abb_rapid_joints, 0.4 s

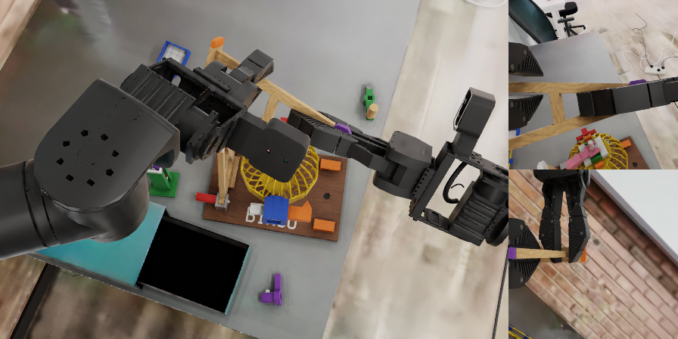R joints -53 -74 57 -132 -123 4 4, 451 -20 366, 45 90 -2, 62 -33 -71, 10. L joints -141 41 -113 -123 32 40 -42, 505 35 386, 64 -31 -70, -55 46 -70, 23. Camera 154 42 1013, 33 0 -94, -1 -100 0
T_ROB_R: MoveAbsJ [-52.6,-73.9,57.1,-132.5,-122.8,4.3,3.9], vmax, fine, tool0;
T_ROB_R: g_MoveTo 10.1;
T_ROB_L: MoveAbsJ [-140.9,41.4,-112.6,-123.2,31.9,39.9,-42.1], vmax, fine, tool0;
T_ROB_L: g_MoveTo 23.5;

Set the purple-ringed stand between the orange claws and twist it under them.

T_ROB_R: MoveAbsJ [-52.6,-73.8,57.1,-132.4,-122.8,4.4,3.8], vmax, fine, tool0;
T_ROB_R: g_MoveTo 0.0;
T_ROB_L: MoveAbsJ [-150.9,48.9,-108.6,-129.1,35.3,40.5,-51.8], vmax, fine, tool0;
T_ROB_L: g_MoveTo 24.6;
